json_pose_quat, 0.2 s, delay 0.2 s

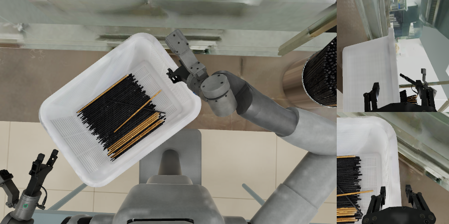R 465 -18 203, 47 36 -81, 61 -79 0, 40. L 165 420 170, 93 -37 -1, 0 -3 100, 72. Camera 295 -6 837, 3 2 -100, 1 -100 -2
{"right": {"position": [0.465, -0.018, 0.203], "rotation": [0.100, -0.900, -0.306, -0.293], "gripper": 0.040}, "left": {"position": [0.165, 0.420, 0.170], "rotation": [0.577, 0.594, 0.389, 0.404], "gripper": 0.072}}

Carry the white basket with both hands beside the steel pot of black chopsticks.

{"left": {"position": [0.164, 0.417, 0.170], "rotation": [0.584, 0.584, 0.399, 0.399]}}
